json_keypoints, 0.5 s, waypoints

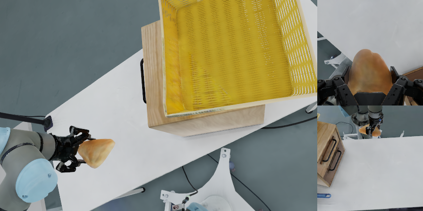R 328 286 288, -1 -1 -100, 97 -25 -1, 78. Camera 350 -251 887, 20 43 -88, 9 -90 -42
{"arm": {"points": [328.4, 286.8, 407.8, 280.3, 298.1, 288.1, 374.9, 274.0, 287.6]}}

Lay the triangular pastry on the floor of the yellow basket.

{"arm": {"points": [445.7, 96.6, 533.3, 416.4, 100.7, 413.4, 473.8, 91.2, 413.2]}}
